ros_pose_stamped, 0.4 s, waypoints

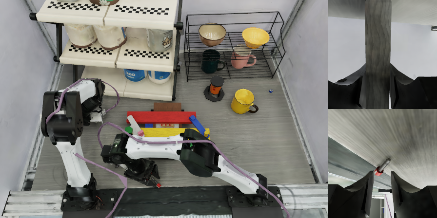R 66 66 24, -12 -24 -96, 89 -45 0, 28. L 300 442 91, -16 72 -67, -97 -25 -3, 28. Camera -193 21 953, 53 0 -85, -2 -100 -1
right_pose: {position: {x: 0.0658, y: 0.0664, z: 0.0242}, orientation: {x: 0.845, y: 0.518, z: -0.112, w: 0.071}}
right_gripper: {position: 0.0283}
left_pose: {position: {x: 0.3004, y: 0.4423, z: 0.0907}, orientation: {x: -0.726, y: 0.556, z: 0.310, w: 0.258}}
left_gripper: {position: 0.0278}

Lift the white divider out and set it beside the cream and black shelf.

right_pose: {position: {x: 0.0690, y: 0.0691, z: 0.0173}, orientation: {x: 0.848, y: 0.514, z: -0.110, w: 0.069}}
right_gripper: {position: 0.0285}
left_pose: {position: {x: 0.2997, y: 0.4424, z: 0.0847}, orientation: {x: -0.726, y: 0.557, z: 0.311, w: 0.257}}
left_gripper: {position: 0.0000}
